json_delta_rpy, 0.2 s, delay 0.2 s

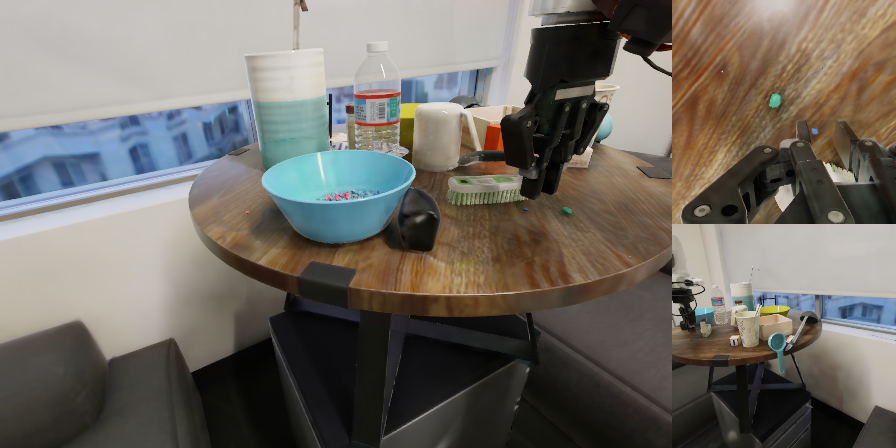R 364 97 38, -1 -1 -100, 18 98 -1, 22. Camera 197 490 193, 74 -48 -47, -57 -82 -6

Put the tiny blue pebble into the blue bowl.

{}
